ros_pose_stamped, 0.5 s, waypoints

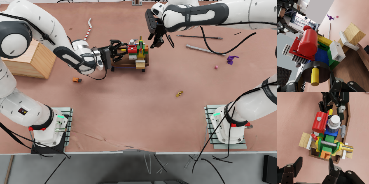R 391 -75 244, -5 38 -92, 99 17 2, 58. L 417 74 160, 39 -90 -22, -50 -1 -86, 56. Camera -225 8 1027, 37 -1 -93, -2 -100 0
right_pose: {position: {x: 0.3905, y: -0.0746, z: 0.2442}, orientation: {x: -0.632, y: -0.750, z: -0.134, w: 0.144}}
right_gripper: {position: 0.0576}
left_pose: {position: {x: 0.4167, y: 0.0740, z: 0.1601}, orientation: {x: 0.337, y: -0.703, z: 0.626, w: 0.023}}
left_gripper: {position: 0.0563}

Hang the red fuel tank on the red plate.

right_pose: {position: {x: 0.4080, y: -0.0813, z: 0.2227}, orientation: {x: -0.683, y: -0.694, z: -0.165, w: 0.157}}
right_gripper: {position: 0.0581}
left_pose: {position: {x: 0.4167, y: 0.0740, z: 0.1600}, orientation: {x: 0.342, y: -0.702, z: 0.625, w: 0.022}}
left_gripper: {position: 0.0164}
